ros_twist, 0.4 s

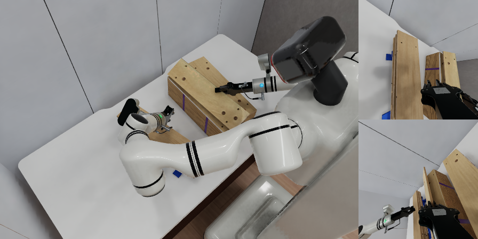R 344 -43 181, 73 60 -33, 0 -48 -88, 8. L 390 170 161, 30 -62 -73, 12 -74 67, 24. Camera -90 553 1032, 42 -38 -82, -67 -74 0

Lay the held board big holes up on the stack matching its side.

right_twist: {linear: {x: -0.001, y: -0.002, z: -0.021}, angular: {x: 0.03, y: 0.03, z: -0.07}}
right_gripper: {position: 0.000}
left_twist: {linear: {x: 0.001, y: -0.014, z: -0.018}, angular: {x: -0.01, y: 0.01, z: -0.01}}
left_gripper: {position: 0.024}
